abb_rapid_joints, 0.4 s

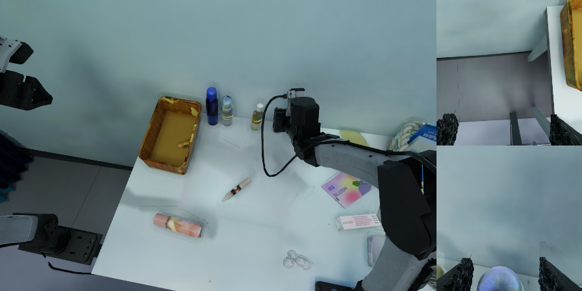R joints 28 116 68 18 13 7, 506 -180 103, 85 18 -49, 21 -98 1, 51. L joints 8 75 96 -84 6 10, 268 422 313, 47 -4 -88, -8 -100 0, 69. Camera -5 -52 710, 49 9 -87, 18 -98 0
T_ROB_R: MoveAbsJ [27.9,115.9,67.9,18.0,13.2,7.4], vmax, fine, tool0;
T_ROB_R: g_MoveTo 50.9;
T_ROB_L: MoveAbsJ [8.0,74.6,96.2,-83.6,6.0,10.5], vmax, fine, tool0;
T_ROB_L: g_MoveTo 69.4;

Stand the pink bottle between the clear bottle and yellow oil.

T_ROB_R: MoveAbsJ [28.8,104.3,65.0,11.9,14.4,8.1], vmax, fine, tool0;
T_ROB_L: MoveAbsJ [-9.7,67.7,86.9,-82.5,-1.0,9.1], vmax, fine, tool0;
T_ROB_L: g_MoveTo 69.0;
